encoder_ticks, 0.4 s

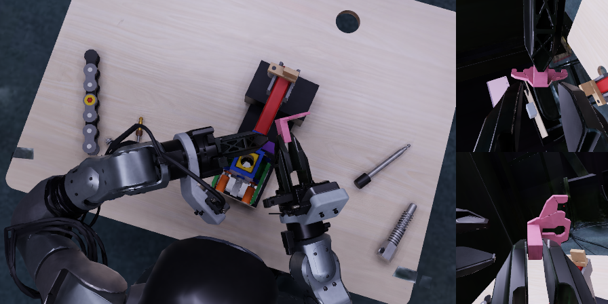R joints -7 -21 26 -40 34 9 -6, 272 -18 327, 84 52 15, 54 -77 -34, 10. L joints -30 48 -7 -44 30 -10 -56, 257 21 345, 54 -76 -35, -6 38 -92, 26. Camera 112 11 1082, 16 5 -99, 32 -95 0
1971,1811,2344,1587,2434,2148,1975,10,1703,2599,1964,1542,2393,1933,1414,26

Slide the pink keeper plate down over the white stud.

1972,1813,2347,1587,2435,2143,1978,0,1699,2597,1965,1545,2390,1935,1413,27
